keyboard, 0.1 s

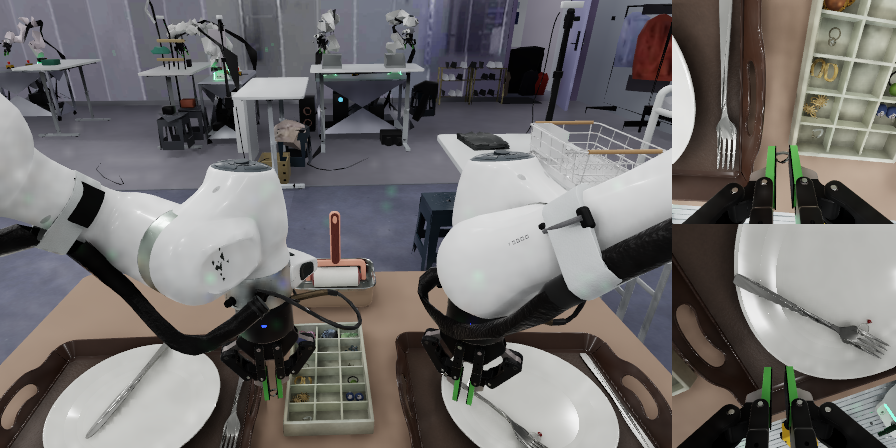R 178 487 451, 0 100 0, 90 0 -43, 15. L -98 496 469, 1 100 1, 99 -1 15, 15. Camera 572, 0 44 90, 100 1 0

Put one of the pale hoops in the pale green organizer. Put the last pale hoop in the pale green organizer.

R> d24 f2 s2 e3 L> d9 f6 s1 e3 x14
